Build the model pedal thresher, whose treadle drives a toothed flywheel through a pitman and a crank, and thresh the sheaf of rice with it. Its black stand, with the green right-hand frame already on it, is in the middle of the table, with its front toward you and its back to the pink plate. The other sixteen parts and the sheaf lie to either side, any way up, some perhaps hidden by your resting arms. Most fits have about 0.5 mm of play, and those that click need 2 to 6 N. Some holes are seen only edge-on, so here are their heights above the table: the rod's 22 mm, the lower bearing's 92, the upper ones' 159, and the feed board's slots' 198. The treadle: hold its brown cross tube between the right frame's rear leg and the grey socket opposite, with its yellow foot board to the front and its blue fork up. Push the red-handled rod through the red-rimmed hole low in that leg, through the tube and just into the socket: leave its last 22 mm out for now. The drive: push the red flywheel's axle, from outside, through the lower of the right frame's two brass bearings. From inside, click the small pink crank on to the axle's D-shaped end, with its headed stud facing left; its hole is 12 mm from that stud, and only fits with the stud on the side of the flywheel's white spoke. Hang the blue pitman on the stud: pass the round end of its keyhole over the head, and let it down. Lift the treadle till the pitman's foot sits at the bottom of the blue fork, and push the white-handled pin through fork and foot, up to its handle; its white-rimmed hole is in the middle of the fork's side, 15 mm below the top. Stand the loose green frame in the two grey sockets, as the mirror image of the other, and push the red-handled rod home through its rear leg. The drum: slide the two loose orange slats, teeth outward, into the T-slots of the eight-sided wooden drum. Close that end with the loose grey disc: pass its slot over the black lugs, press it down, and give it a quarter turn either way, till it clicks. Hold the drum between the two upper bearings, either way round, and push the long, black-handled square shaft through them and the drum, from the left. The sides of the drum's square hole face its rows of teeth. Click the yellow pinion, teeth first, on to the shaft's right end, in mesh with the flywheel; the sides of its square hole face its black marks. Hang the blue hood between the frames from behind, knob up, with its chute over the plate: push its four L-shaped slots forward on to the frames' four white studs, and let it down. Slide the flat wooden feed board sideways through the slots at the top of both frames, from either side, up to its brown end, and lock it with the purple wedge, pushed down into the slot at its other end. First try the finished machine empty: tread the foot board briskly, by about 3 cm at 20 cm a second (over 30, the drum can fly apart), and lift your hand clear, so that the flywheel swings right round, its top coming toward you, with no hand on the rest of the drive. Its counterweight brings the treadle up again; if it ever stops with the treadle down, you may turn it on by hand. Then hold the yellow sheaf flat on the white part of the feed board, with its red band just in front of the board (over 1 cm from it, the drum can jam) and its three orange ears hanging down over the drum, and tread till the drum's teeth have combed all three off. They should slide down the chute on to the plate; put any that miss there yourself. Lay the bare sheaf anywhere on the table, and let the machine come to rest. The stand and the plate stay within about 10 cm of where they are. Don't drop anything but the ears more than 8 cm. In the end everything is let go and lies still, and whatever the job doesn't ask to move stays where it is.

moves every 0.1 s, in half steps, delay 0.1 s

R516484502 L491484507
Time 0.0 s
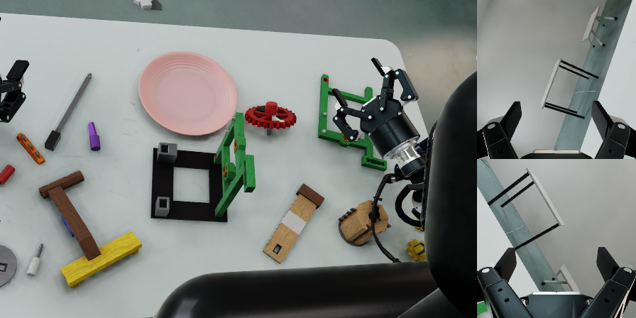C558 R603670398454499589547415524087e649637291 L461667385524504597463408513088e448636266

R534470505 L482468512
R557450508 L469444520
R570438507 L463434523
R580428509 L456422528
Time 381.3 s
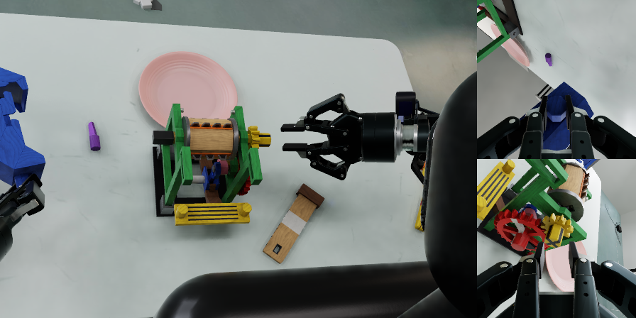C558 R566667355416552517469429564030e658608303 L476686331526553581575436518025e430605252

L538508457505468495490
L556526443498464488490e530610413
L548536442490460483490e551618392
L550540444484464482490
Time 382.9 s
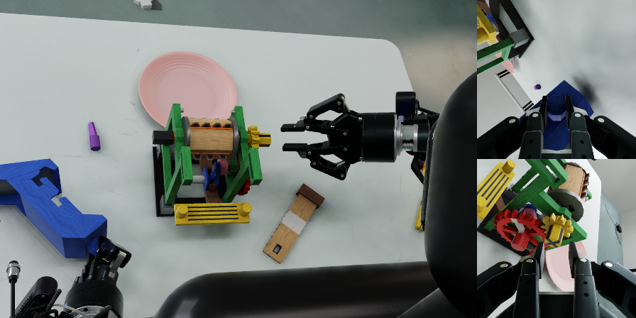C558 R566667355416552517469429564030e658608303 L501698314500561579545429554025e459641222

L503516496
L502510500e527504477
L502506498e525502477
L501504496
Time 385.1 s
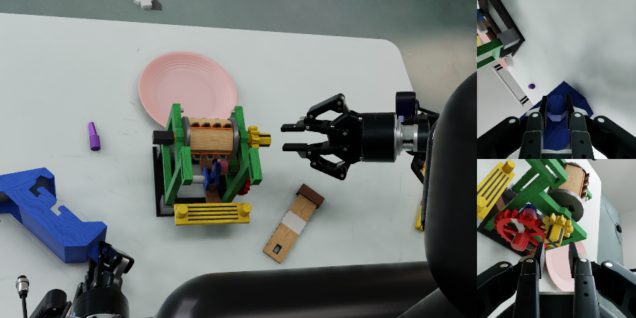C558 R566667355416552517469429564030e658608303 L502703314493558581544429555027e476643212

L500500500500500500514
hold
hold
hold
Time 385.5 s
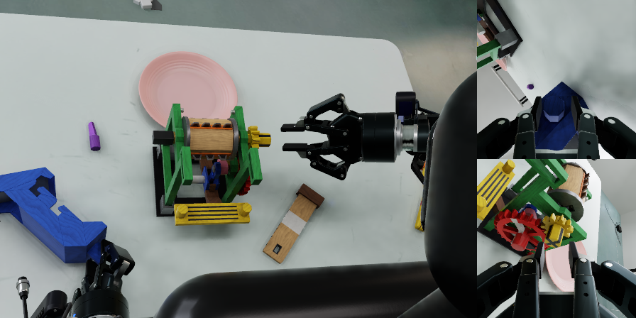C558 R566667355416552517469429564030e658608303 L502703314493559581544429555041e476642211

hold
L502486484
L503474466
L504474454
L502474454e514460454
L502486472e517472466
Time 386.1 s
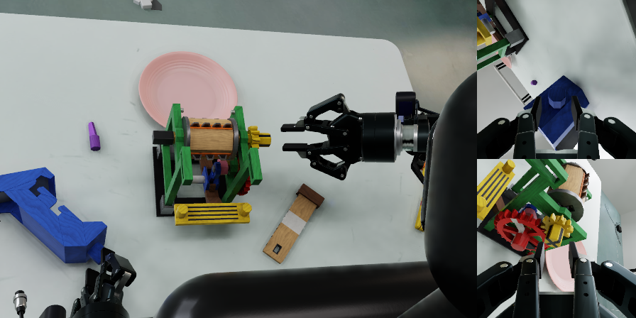C558 R566667355416552517469429564030e658608303 L502697307493558581545429554041e476639207

L500498488
hold
hold
hold
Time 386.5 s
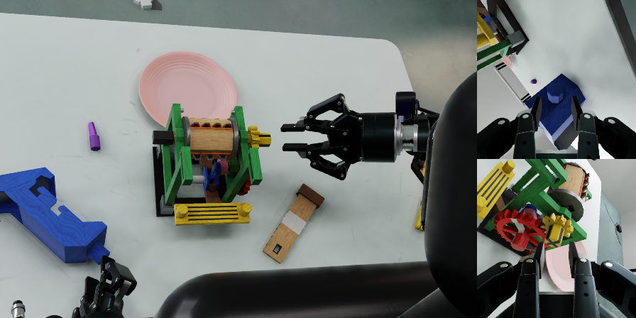C558 R566667355416552517469429564030e658607302 L502697305493559581544429555041e477636203

R491480493497504508516 L479496491498498502500
R480460485496508514516 L456492484496496503500
R471450474494512515510 L438490480491494505500
R468448467490512517500 L432488479491494507500e487464478
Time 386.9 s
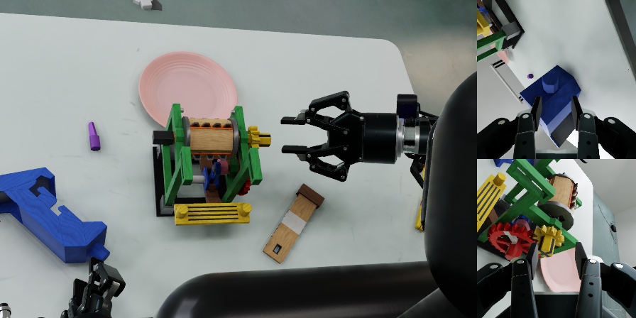C558 R563660353413546521479429567045e660606301 L495695303490561579544432558041e474632202

R470452466488510516500 L436486483493496507500e493464477
R471458464486508516500 L435484489493496505500
R467462459484508516500 L432480497493498505500
R465464457484508516500 L427478500493500507500
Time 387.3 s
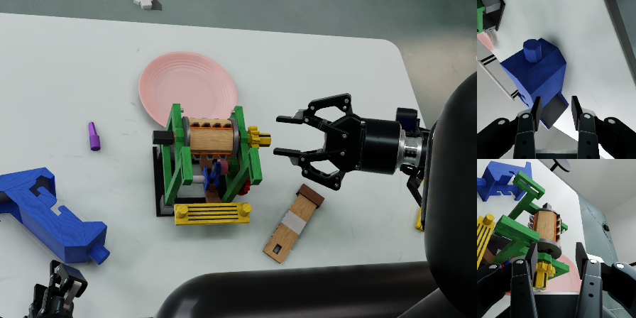C558 R556651345410537522492435575045e662605298 L482692301486564575544436563041e470627199

R479478473491504509500 L456488500495502505500
R481484473487504506500 L458486512
R474482466481506509500 L448484523498502502500e475492509
R468478453480506511500 L435474534501504506500e470492514
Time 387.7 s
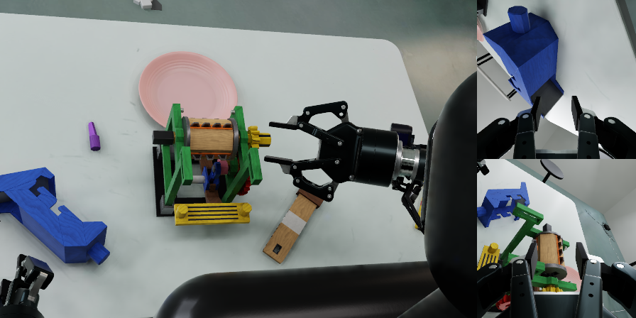C558 R551647339408533522500443582045e663605297 L471689303485566574546439564041e463623201

R480488471489504507500 L459484521
R480492469485500506500 L460482525
R475492462479502507500 L453482534500500502500
R470488452477502509500 L438474542503498506500
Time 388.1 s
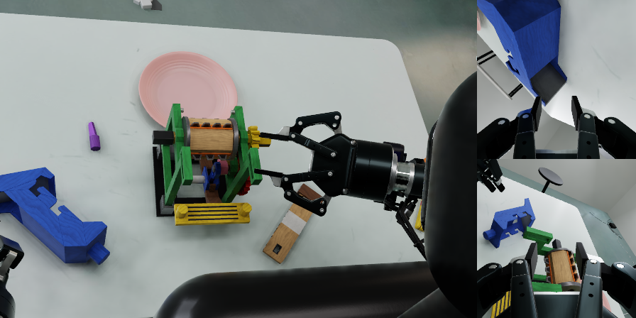C558 R546645332407531521505454589045e662606297 L462685309485565574548439564041e458622203

R480494469485502504500 L462484527
R482500469486500502500 L460484525
R477500463479500505500 L450480530500496500500
R472498454475500507500 L436470538503492504500
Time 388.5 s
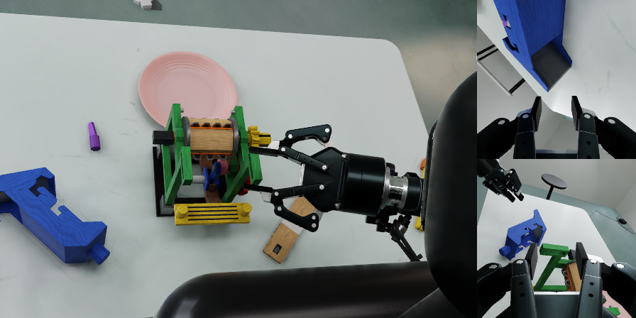C558 R542644325407530518507466594045e662608297 L453681315483564574547439564041e454622207

R484500470486500502500 L463482523
R482504467484500502500 L459482519502494502500e469482522
R476508456473500502500 L443480519500490502500e460474527
R476506454475498503500 L443476521499492506500
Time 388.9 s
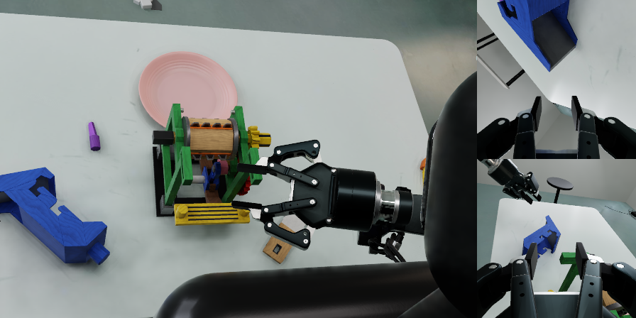C558 R538645318406531514509481598045e660612299 L444677319478563574544438566041e449621211

R474510454473498502500 L452482512499490504500
R469518447466498501500 L453486506497488504500
R463522443462498499500 L467492502498492502500e474470517
R463524447462498499500 L488496502e472462514
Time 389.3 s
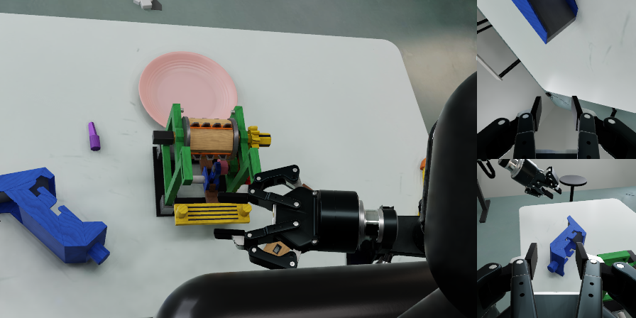C558 R533649309406534507508504600045e655618301 L435674321472563572540439569041e445618215

R462530451462498499500 L496502497
R463538461462500497500 L498504498
R462544471462502495500
R459550476462504495500 Le482472514
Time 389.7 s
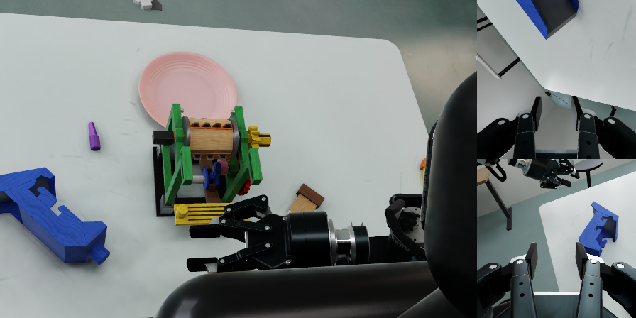C558 R525656300407536497509531595045e648627303 L435674321472564572541440569041e442614216

R457556486464506495500 Le478464517
R458560494465508493500
R474540498478506495500
R475538505482508496500e474534486
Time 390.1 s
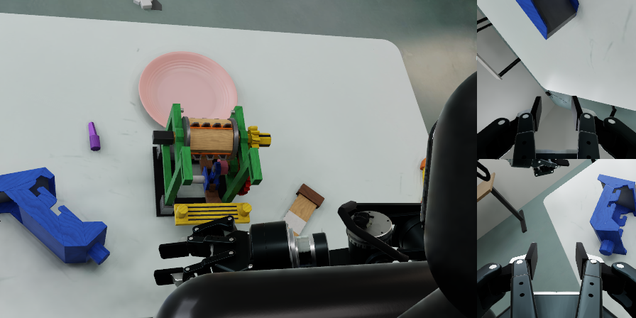C558 R518666299408539493515551585045e640636303 L435674321472564572541440569041e439611218

R470554512477514493500e466538483 Le481466518
R474550511478512495500 Le479462519
R478548515482512496500
R477558523481516493500
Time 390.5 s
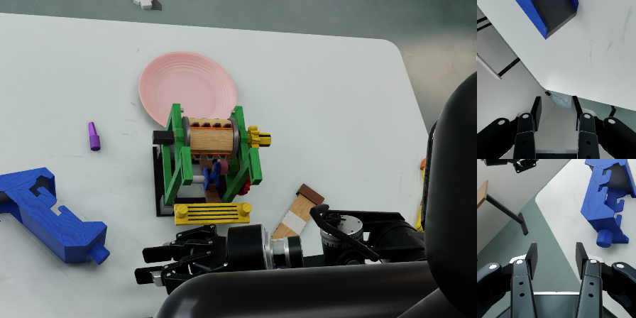C558 R513677302409542495524561575045e634642300 L435674321472564572541440569041e438608220

R478556525481516493500
R483550524485514494500 Le488476515
R489544523489514494500 Le488476515
R491536519491512495500
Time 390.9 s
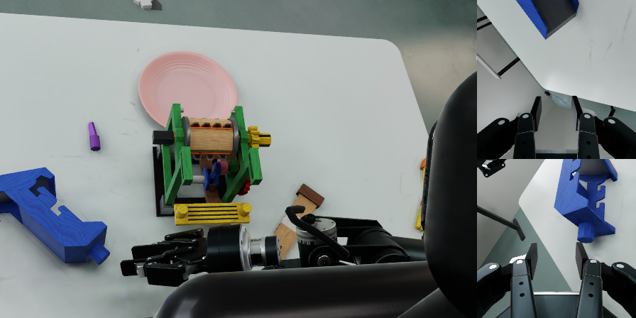C558 R510688307411546500535568565045e629645299 L435674321472564572541440569041e437606221

R492528515492510497500
R494520511494506497500
R497518510496504497500
R497514510498504498500
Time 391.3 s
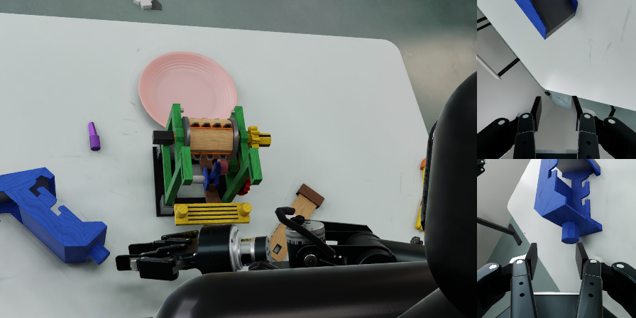C558 R510693309413549502540569560045e627647297 L435674321472564572541440569041e436605222

R497512508498506500500 Le495486507
R499512508496506499500 Le495486507
R499514508
R497512508498504498500
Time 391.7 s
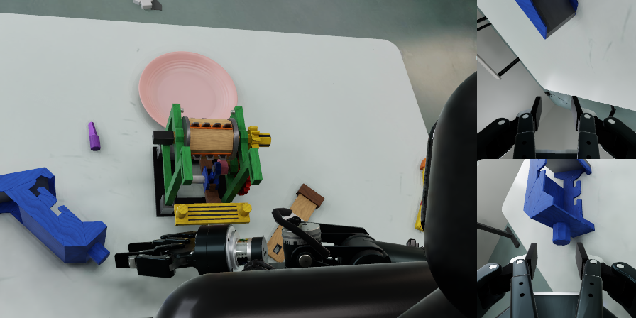C558 R509695311413549504543570557045e626648297 L435674321472564572541440569041e436604223

R497508506
R498502502
hold
hold
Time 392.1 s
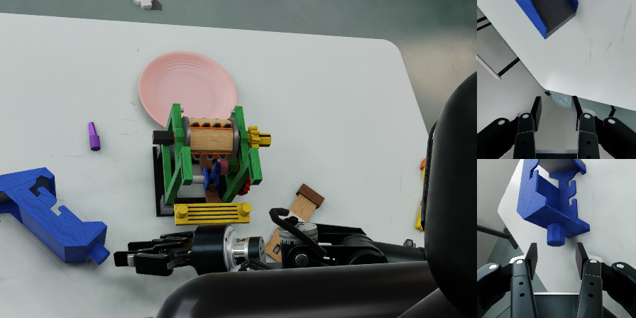C558 R509696311414550505544570557045e624648297 L435674321472564572541440569041e436604223

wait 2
R486508502
R473516502
R478510501
R482508500
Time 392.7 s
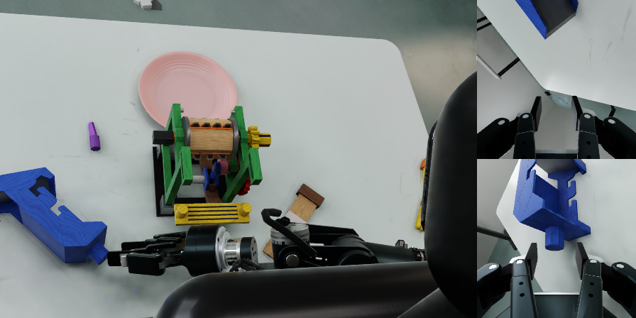C558 R506698312414550505544570556045e621649296 L435674321472564572541440569041e435603223

R482510502
R482508500
R486506500
R490504501
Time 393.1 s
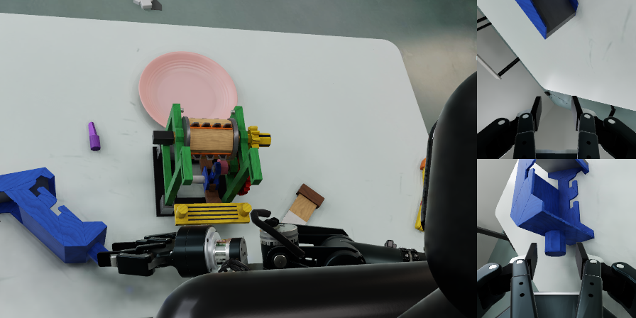C558 R503700312414550505544570556045e618650297 L435674321472564572541440569041e435603223

R490506501e488494513
R488506500e486494514
R488506502
R490504501
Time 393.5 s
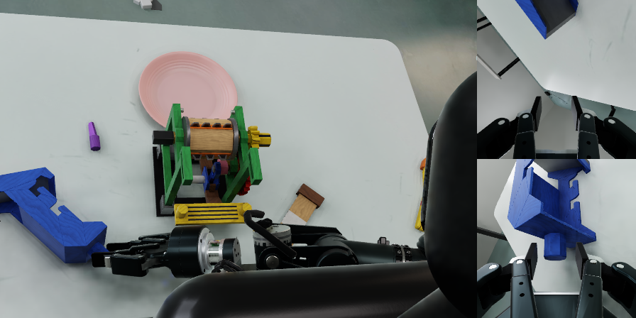C558 R501701312414550505544570556045e616649298 L435674321472564572541440569041e435603223

R496500499500500500463
R500500500500500500463
R500500500500500500475
R500500502500500500484
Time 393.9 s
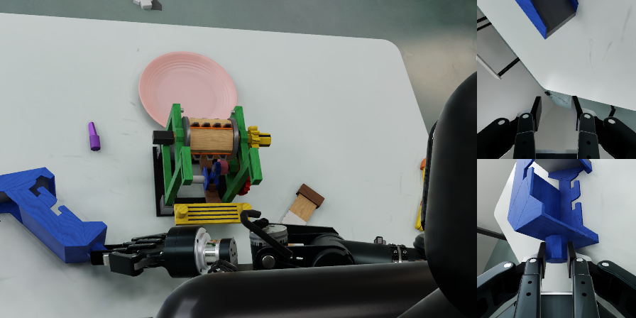C558 R500702312414550505544570556025e615649298 L435674321472564572541440569041e435603223

R500500502500500500484
R500500500500500500484
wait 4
R500476502
R500452502
R487426506509496507490
R479414509516494512490
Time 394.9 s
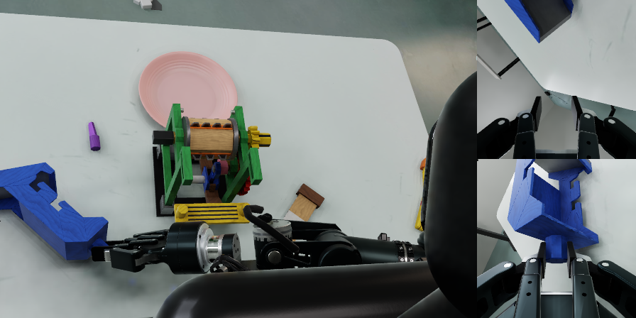C558 R499694313413549506543569558025e616648300 L435674321472564572541440569041e435603223

R474400515524494517490
R470386516527492522490
R472382514531492522490
R476380511533492523490
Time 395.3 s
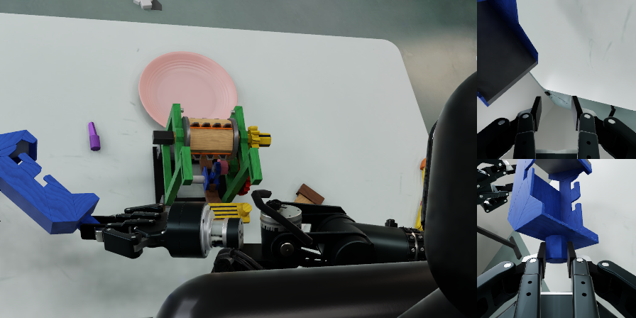C558 R494673316407536510531562572025e616645304 L435674321472564572541440569041e435603223

R481384506534492521490
R485388506536492521490
R489396505536494519490
R494402503536494517490e502466533
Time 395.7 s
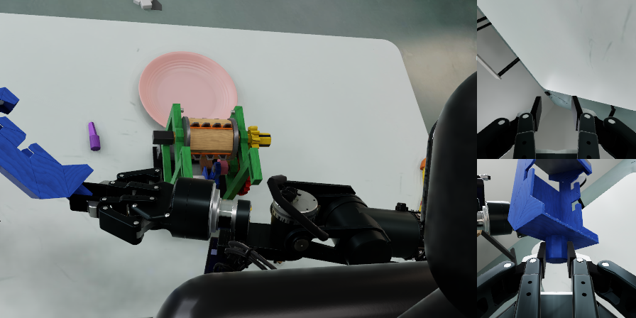C558 R491651317403520512520545587025e616640309 L435674321472564572541440569041e435603223

R496410501536494515490e502464533
R497418504539494513490
R499428504539496513490
R501432506539498511490
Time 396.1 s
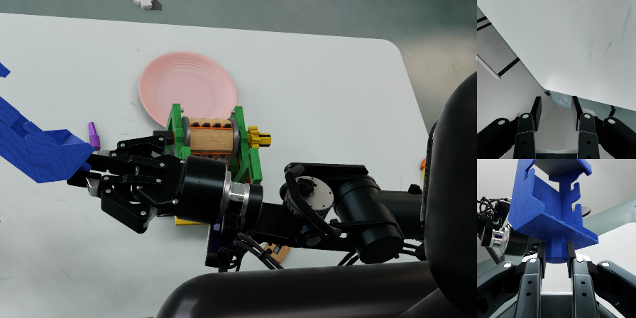C558 R490635318401507512514521597025e616634315 L435674321472564572541440569041e435603223

R503442508539498509490
R503446510539498507490
R501470506522498503490
R502488500508500503490
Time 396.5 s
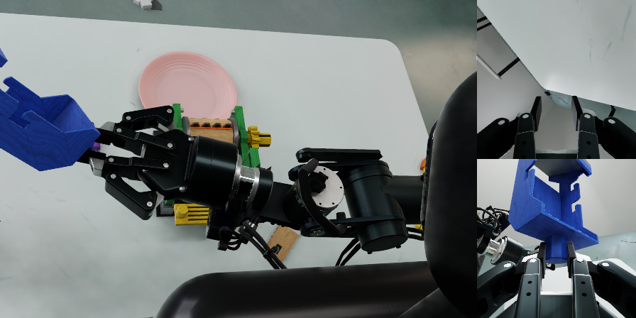C558 R490626320401500512512499599025e617630318 L435674321472564572541440569041e435603223

R502496498
hold
R500496498
R500496498
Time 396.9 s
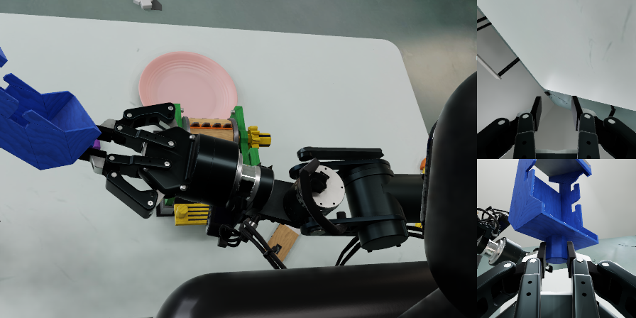C558 R491625320401499513513498599025e618629318 L435674321472564572541440569041e435603223

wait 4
R512496514506504497490
R525494526513506494490
R539492542524510489490
R546490549530512486490
R546486551534512484490
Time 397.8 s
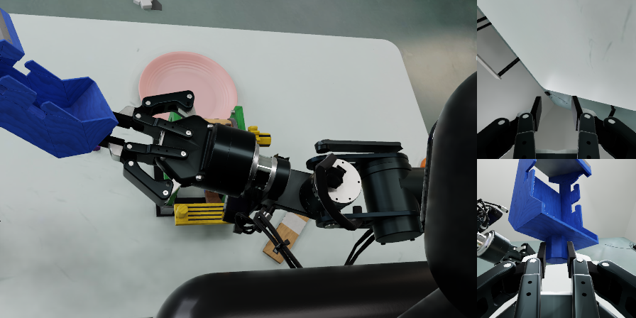C558 R497624327402503519518483597025e623624320 L435674321472564572541440569041e435603223

R544484548536512485490
R540482546538510487490
R535482541538508485490
R531484539537506483490
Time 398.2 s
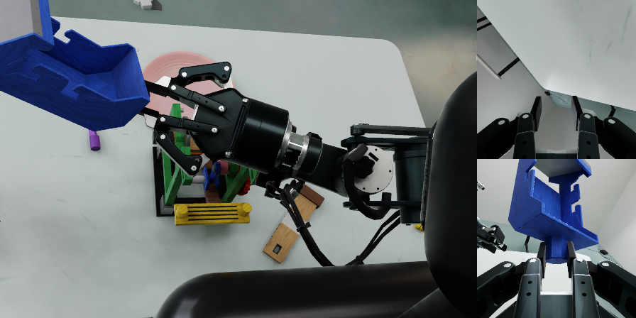C558 R505620336404507527522456587025e630616321 L435674321472564572541440569041e435603223

R527482538536504485490
R525484540536504485490
R523486539537504483490
R521486541537504483490
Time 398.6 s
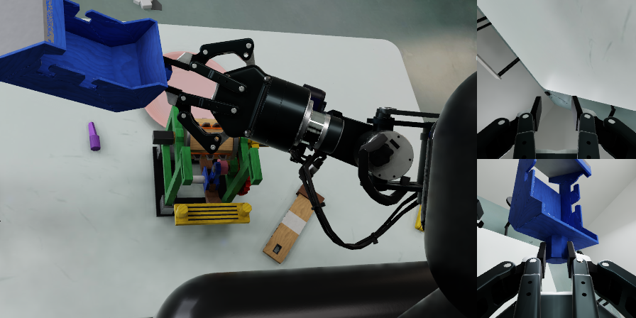C558 R510616342405510531517433572025e634607322 L435674321472564572541440569041e435603223

R519486541537504483490
R516488543537504481490
R515490540537502481490
R514490542535502481490
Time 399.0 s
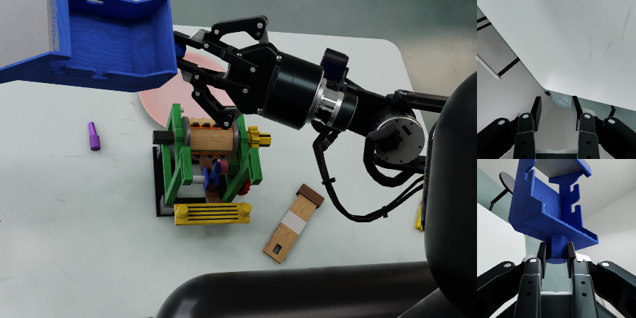C558 R513614349407513535507414551025e636599322 L435674321472564572541440569041e435603223

R514490542535502481490
R512490542535500481490
R512492542533500478490
R514494544533502478490
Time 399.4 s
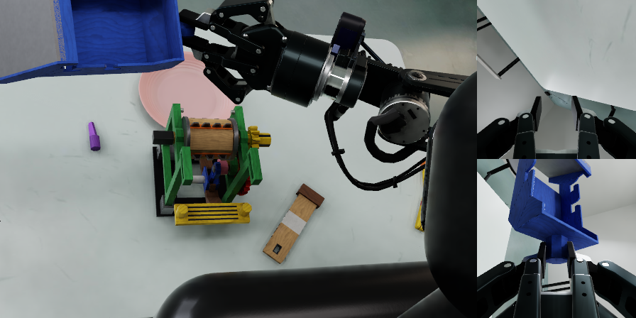C558 R516613357409518538493405529025e636592322 L435674321472564572541440569041e435603223

R512494544533500478490
R512498544531500476490
R514496546533500476490
R514498544531500476490
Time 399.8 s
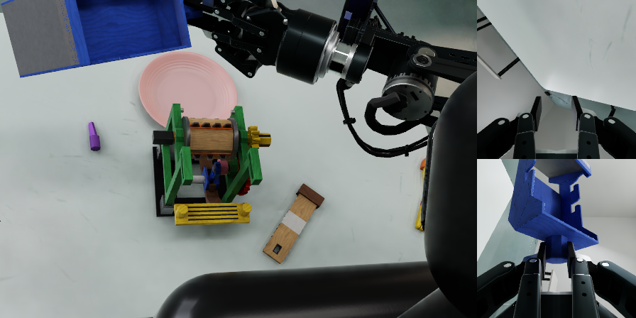C558 R518613364412523541477403505025e635586322 L435674321472564572541440569041e435603223

R514502544530500476490
R514502542530500474490
R514504542530500474490
R515504540530498474490e488484500
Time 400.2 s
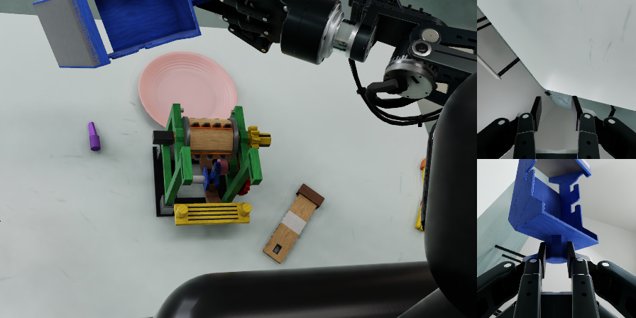C558 R521614372416530546459410485025e633581322 L435674321472564572541440569041e435603223

R515508540528498473490
R515510540528496473490
R515512538528496472490
R515514536526496471490
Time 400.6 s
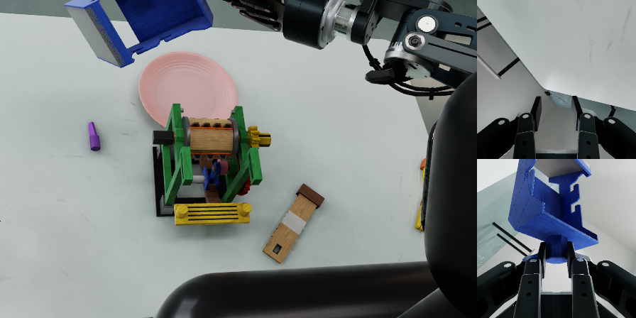C558 R524618379422537550443425466025e630578322 L435674321472564572541440569041e435603223

R514516532524494471490
R514520532524494469490
R514522530524494469490
R513528524522490469490
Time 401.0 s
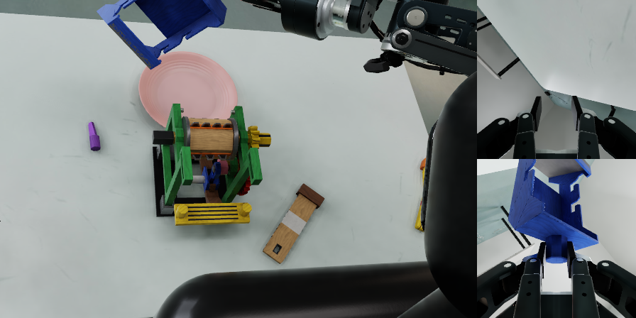C558 R527623385428546553431447451025e626575322 L435674321472564572541440569041e435603223

R513532520520490468490
R514536516518488470490
R512540514516486468490
R513548508514484468490
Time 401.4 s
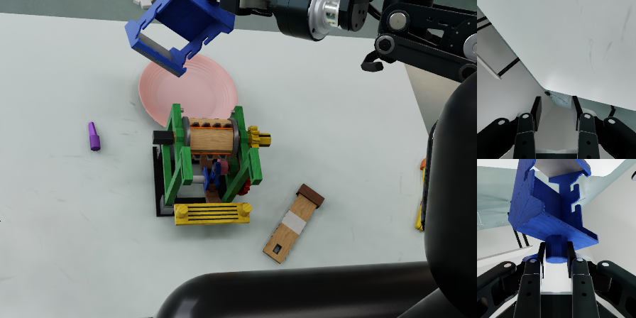C558 R530632387435555552426471439025e621573323 L435674321472564572541440569041e435603223

R510552501512484469490
R511560493510482469490
R510558489508482471490
R505538493504488482490
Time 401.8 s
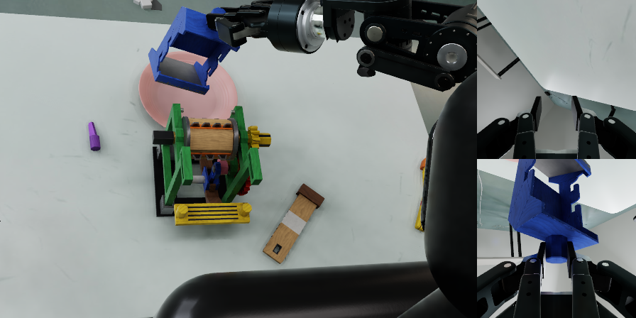C558 R532644385442566548431492428025e617573324 L435674321472564572541440569041e435603223

R503528492502490486490e491510505
R505530491502490486490
R505530491499492490490
R503522494501494492490
